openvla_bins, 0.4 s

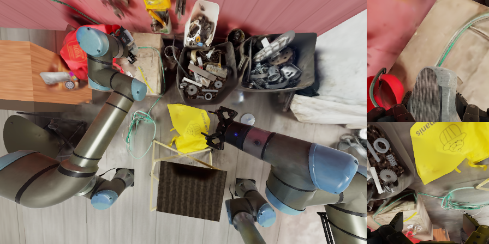R 93 3 424, -55 -27 79, -32 94 9, 88. L -305 -407 585, -6 -51 86, 53 71 46, 65. Camera 767, -3 9 -100

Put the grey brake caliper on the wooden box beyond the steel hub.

128 128 128 128 128 128 255 128 128 129 127 128 128 71
